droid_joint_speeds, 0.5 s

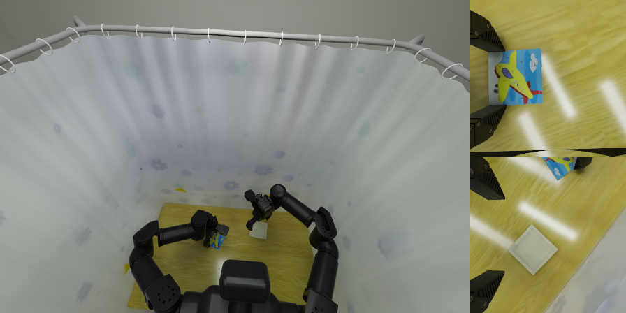R joints -91 -29 89 -76 -165 77 -75, 445 -98 163, 0 0 -100, 60 -80 0, 108. L joints -73 50 -94 -112 -7 44 -72, 405 177 -2, 0 0 -100, -94 35 0, 86. Camera -74 32 1257, 70 3 -72, 7 -100 3

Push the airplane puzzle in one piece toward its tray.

[0.00, 0.00, 0.00, 0.00, 0.00, 0.00, 0.00, 0.00, 0.00, -0.08, -0.04, -0.05, -0.06, -0.01, -0.02, 0.24]
